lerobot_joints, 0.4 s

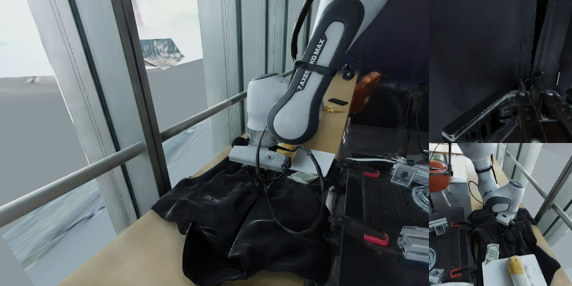R joints 11 37 -3 -123 4 160 91, 547 70 -14, 0 -1 -100, 100 7 0, 12. Camera 345 571 404, 54 -73 -42, -82 -56 -8
{"j1.pos": 10.8, "j2.pos": 37.2, "j3.pos": -2.7, "j4.pos": -122.7, "j5.pos": 3.8, "j6.pos": 160.5, "j7.pos": 91.0, "grip.pos": 13}

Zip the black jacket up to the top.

{"j1.pos": 18.6, "j2.pos": 38.0, "j3.pos": -2.9, "j4.pos": -120.2, "j5.pos": 3.8, "j6.pos": 158.3, "j7.pos": 98.5, "grip.pos": 0}
